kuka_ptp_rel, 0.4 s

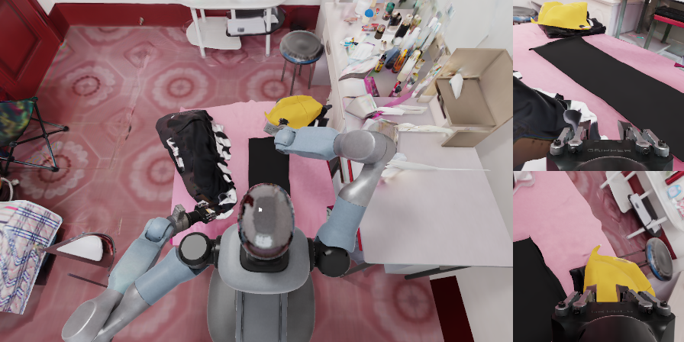R joints -106 -74 66 103 108 -25 28, 649 -64 186, 76 6 -64, 60 -44 67, 28. L joints 149 -41 -89 -142 -53 11 32, 247 193 100, 52 -66 -55, -72 -68 13, 39. Camera -161 13 1259, 45 2 -89, 3 -100 -1

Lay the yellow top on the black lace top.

END
